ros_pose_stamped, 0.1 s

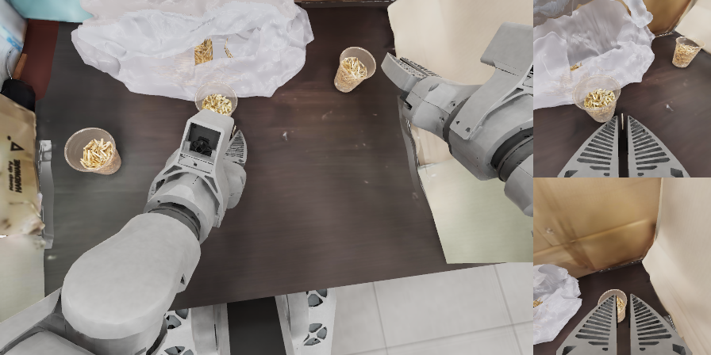R 575 -246 121, 83 -1 -56, -13 -98 -18, 20. L 513 17 17, 68 -30 -67, -40 -92 0, 12. Camera 309 40 478, 26 -16 -95, -11 -98 13
right_pose: {position: {x: 0.5754, y: -0.2460, z: 0.1208}, orientation: {x: -0.878, y: 0.100, z: -0.465, w: 0.048}}
right_gripper: {position: 0.0197}
left_pose: {position: {x: 0.5128, y: 0.0171, z: 0.0171}, orientation: {x: 0.894, y: -0.187, z: 0.398, w: 0.084}}
left_gripper: {position: 0.0120}

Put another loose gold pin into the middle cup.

right_pose: {position: {x: 0.5756, y: -0.2458, z: 0.1211}, orientation: {x: -0.878, y: 0.100, z: -0.465, w: 0.047}}
left_pose: {position: {x: 0.5126, y: 0.0169, z: 0.0150}, orientation: {x: 0.895, y: -0.187, z: 0.397, w: 0.084}}
left_gripper: {position: 0.0000}
